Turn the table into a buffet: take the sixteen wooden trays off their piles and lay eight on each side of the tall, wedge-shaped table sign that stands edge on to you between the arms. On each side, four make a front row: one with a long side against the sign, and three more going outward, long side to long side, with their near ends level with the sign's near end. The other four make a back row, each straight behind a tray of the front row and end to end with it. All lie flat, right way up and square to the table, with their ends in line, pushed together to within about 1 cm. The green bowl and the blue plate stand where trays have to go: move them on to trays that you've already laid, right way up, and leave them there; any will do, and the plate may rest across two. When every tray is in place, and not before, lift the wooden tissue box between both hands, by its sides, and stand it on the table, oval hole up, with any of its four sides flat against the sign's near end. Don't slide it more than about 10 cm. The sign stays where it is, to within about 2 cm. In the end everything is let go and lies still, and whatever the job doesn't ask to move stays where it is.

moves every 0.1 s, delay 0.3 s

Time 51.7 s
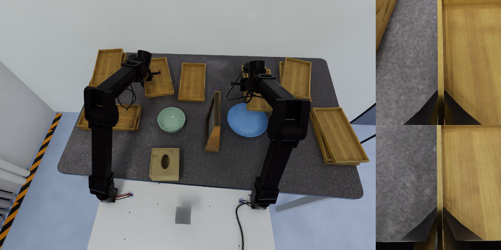C560 R568686416505578562600501490005 L441689434487578561599505516005

R450506538503498500495 L512515517506505498495
R457512532503498500495 L510508513507502497495
R474518523 L508503510506500497495
R485521517503499500495 L507504507504500497495
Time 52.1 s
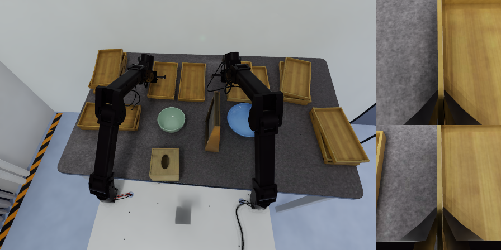C560 R547689433504577564600501492005 L448702443499578563600505495005

R495518513504500500495 L506501505503500498495
R498512512505499501495 L505499503
R498506510506498501495 L504498503
R498504509505498501495 L504498502
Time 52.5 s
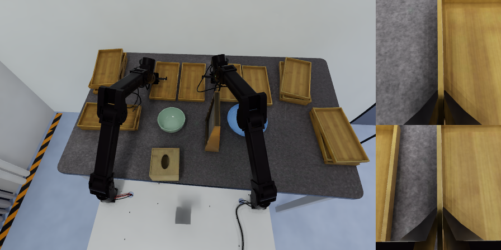C560 R539700438504579562600501492005 L449705446502575566600503494005

R497499508505498501495 L504497502
R497497507503498501495 L504497502
R496496506503498501495 L504497502
R496496505502497501495 L503497502
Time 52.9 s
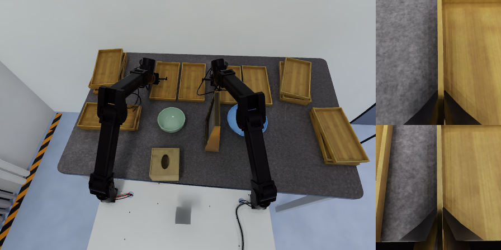C560 R539704439505577563600500491005 L450705446502575566600503494005

R496496505503497501495 L501497502
R496496505503497501495 L500497502
R496496505502498502495 L500497502
R497496503 L500497502
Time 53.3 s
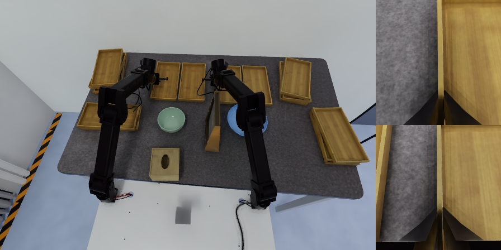C560 R539704440506577564600500491005 L450706446503575566600502494005

R499497502 L500497502
R500498502 L500498502
R500498502 L500498501
R500498501 L500498501
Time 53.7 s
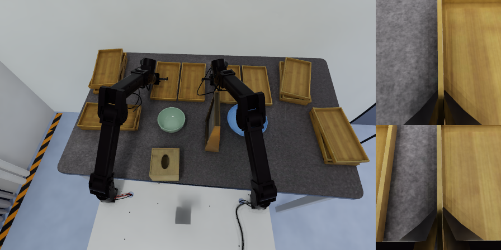C560 R539704440503576565600502493005 L450706446503575566600502494005

L500498501
L500498501
L500498501
L500498501
hold
R504500500 L502499500
R506500500500499499495 L505499500
R507500500 L506499499
R505498500 L506499499
R501499500 L503500500
R499500499
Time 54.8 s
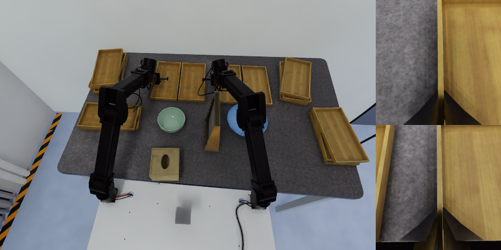C560 R540704441503576565600501493005 L451705446503575567600502493005

R499500499500499501521 L500500500500498500521
R499500499500499501521 L499500500500498500521
R498500499500500501516 L499501500499499500516
R498502497 L498505498
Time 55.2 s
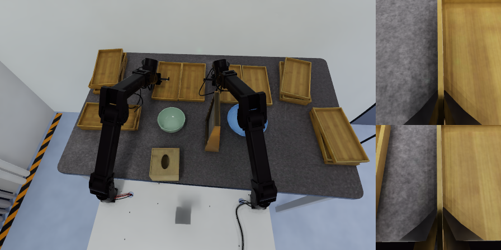C560 R541705441504575566600501494008 L453705446503574567600502493007

R498503496 L498505497
R498503496 L498507497
R498502497 L498505498
R498497496 L499500497
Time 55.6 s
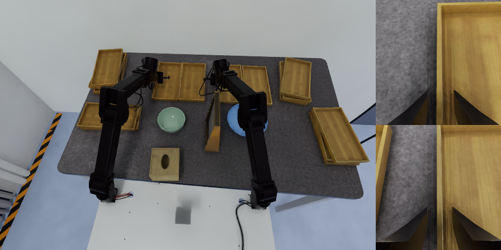C560 R541704442503574567600501494025 L453703446503573568600502494025

R499492494 L499493495
R499485493499500501506 L500484493500500500506
R499481492499500501506 L500475493502500500506
R501477488 L502468490502501500500
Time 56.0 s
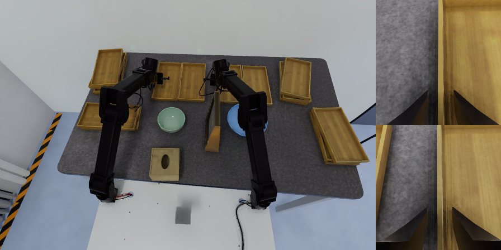C560 R541703441503575566600501494025 L453705445503575566600502494025

R504475484498500502500 L503467485501502500500
R515480476496500505500 L507471472498508498500
R525487470494500507500 L510476462497513497500
R539494462492500509500 L514483448494520495500
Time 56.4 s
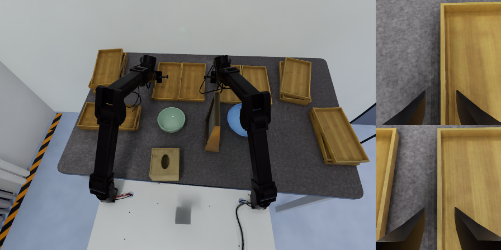C560 R541695437503575566600501495031 L452697442503575566600502494031

R545497457491499511500 L516485441493524495500
R547497455490498513500 L517485437493527495500
R546497454490497513500 L518485435493527496500
R545499452490496513500 L518486434492528497500
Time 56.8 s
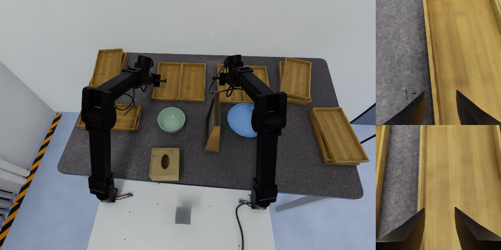C560 R551690424496580559599510493031 L454690425515579560598498478031

R544499451490496512500 L518487433492528497500
R544499451490495513500 L517489437492526498500
R543499450490494513500 L516490442493524498500
R543499449490494513500 L514498458495519499500
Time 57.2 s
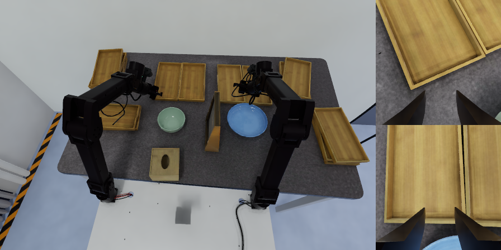C560 R569689406481585550596526492031 L458686401535583542586490449031

R542498449490493513500 L513506470496514499500
R538498452491493513500 L508506484498508499500
R534499456492493513500 L505499493500504498500
R521507467493493510500 L504495498501502498500
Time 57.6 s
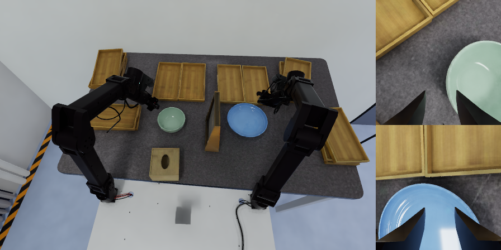C560 R587688387466586539591540492031 L462685383544586525570484431031

R511512477495494508500 L503495499
R500508489498496506500 L503495499
R498502495500498504500 L503495499
R496498498500499503500 L503496499
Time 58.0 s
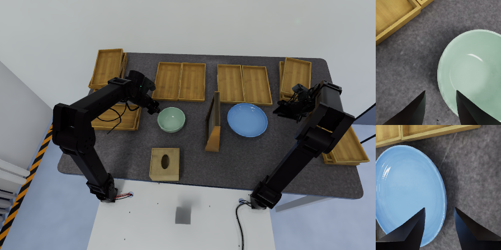C560 R600689372454584529586550493031 L462687380544587521568483429031

R496499498 L502498499
R496499498
R496499499
R497499499
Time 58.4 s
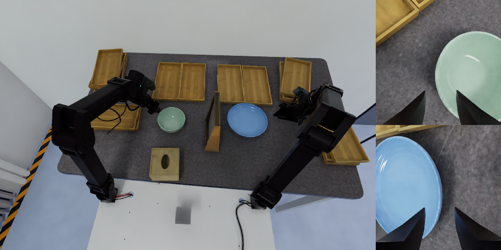C560 R601690371452583527585552494031 L463686380546586522567482428031

hold
hold
hold
hold
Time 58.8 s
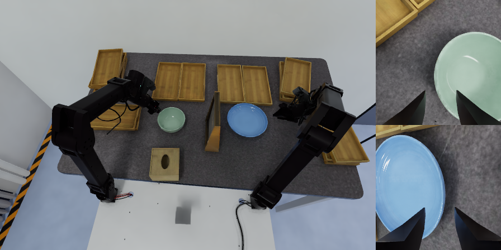C560 R600690370450582527585553494031 L463686380546586521567482428031

hold
R496506505 L505510505
R492512509 L509520510
R488520512 L511527510
R487524511 L510528508
R491522508 L507521507
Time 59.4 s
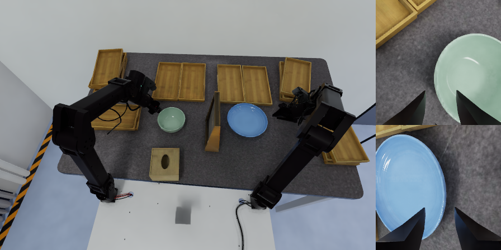C560 R599691371449582527584554495031 L465687381547586522566483427031

R493518507 L505517506
R496513505 L501509504
R496511504 L499506502
R497506503 L498503501
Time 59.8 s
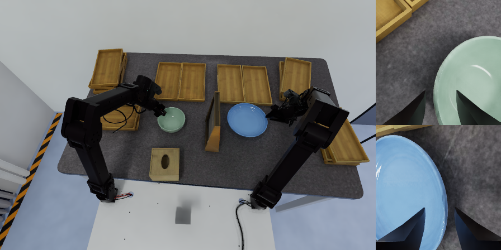C560 R594699374449582526584554495031 L469696383547586521566482427031

R499503502 L498503501
R500501501501501500469 L497503501500499501469
R500501500501501500469 L498503501500499501469
R500500500500501500483 L498503501500499501482
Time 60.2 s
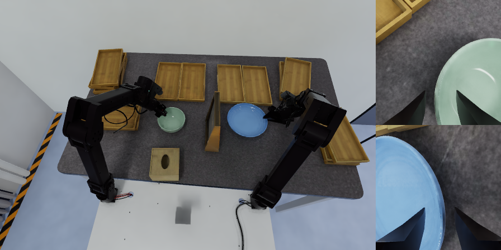C560 R593702375449582527584554495031 L469697383547585521566482427031

R501499501500501500494
R501499501500501500494
R500499501501501500494
hold
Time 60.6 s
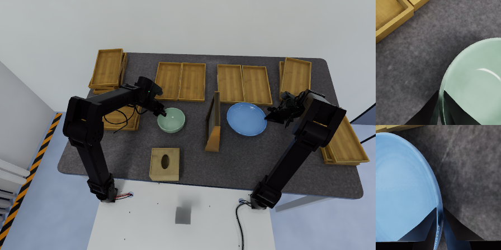C560 R593703375449582527584554495006 L469698383546586522566483427005

hold
hold
hold
R500495500 L500491500
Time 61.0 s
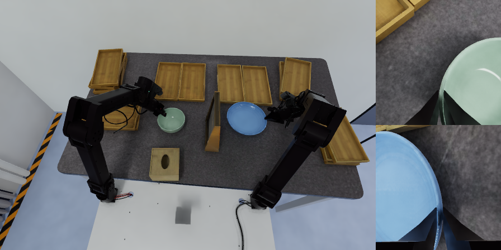C560 R593703376450582528584554494006 L469698383546586522566483427004

R500491500 L500482500
R500486500 L499470503500499500496
R499483499 L498462506500498500496
R499478499 L494468516500492500496
R499474500 L491477524499487500496
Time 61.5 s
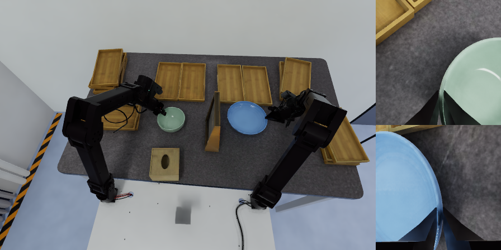C560 R594701376450582528584553495006 L469695384546586522566483427004

R497468504 L485487540499480500496
R495465507499502500494 L482493551498475500496
R490472517499504501494 L479494559499471500496
R486480525498506501494 L479494560499469500496
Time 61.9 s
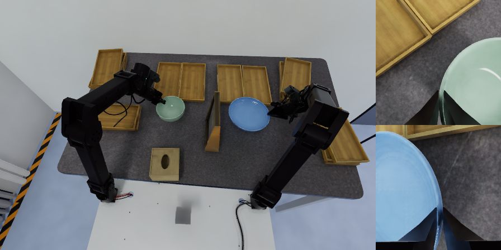C560 R594692376450582529585553495006 L467683392544585528574483435004

R482491538498509501494 L480494558499470500496
R479498546498512501494 L480495554498472500496
R478501558499515501494 L484502542498477500496
R477500566499517501494 L486510531498481500496
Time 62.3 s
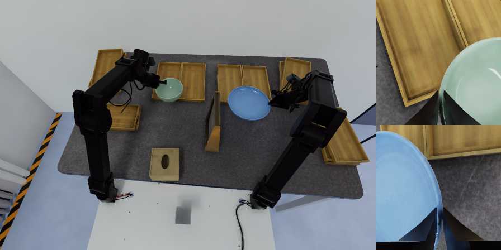C560 R591682384452582532584553490006 L461681415532585541592483464004

R478500563499516500494 L491523518498488501496
R480501555499515500494 L494531511499492501496
R486507544499513500494 L496529506501496501496
R490514536499511500494 L498524505
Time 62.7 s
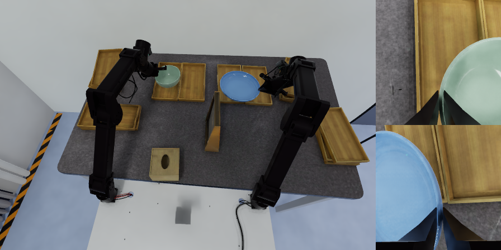C560 R583681406457581539581554476006 L457683431521586547598482490004

R495526524499508499494 L499515504
R497534517500505498494 L500509505
R500533511501503498494 L499504504
R502530508 L499500503
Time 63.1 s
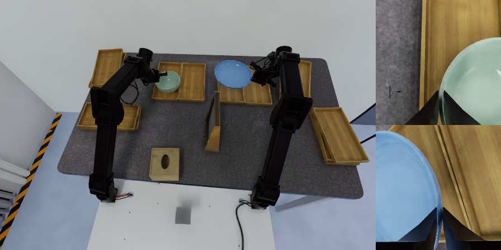C560 R577683422461581543576555465006 L456694431519587546598482495004

R502521506 L499499502
R502516506
R502510505
R502506505
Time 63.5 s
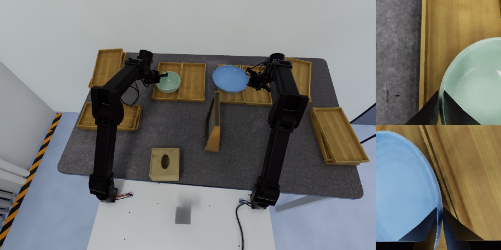C560 R576694424463582543575554462006 L456696432519586547598482494004

R502503504
R502503504
R502503504
R502503504
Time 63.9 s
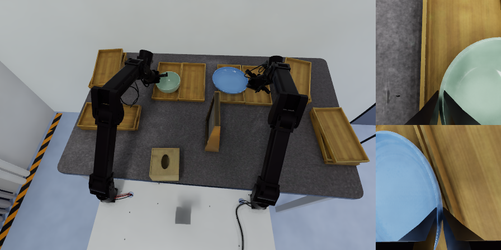C560 R576697424463582544575554462006 L456696432518586548598482495004

R501503503
R500502502
hold
hold
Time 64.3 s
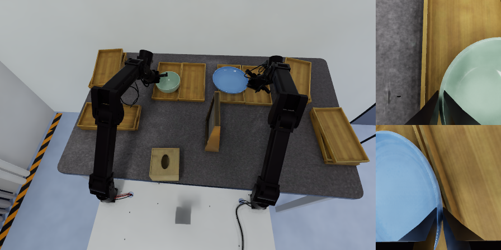C560 R577697425464582545575554462006 L456696433518586548598482495004

hold
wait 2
R500500500500500500520 L500500500500500500522
R500500500500500500520 L500500500500500500522
R500500500500500500515 L500500500499500500516
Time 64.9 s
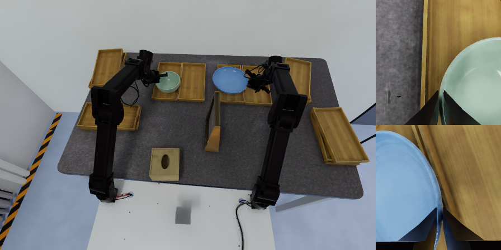C560 R577697425464582545576553462006 L456696433518586548598482495004

hold
L500502499
L500504498
L500503499
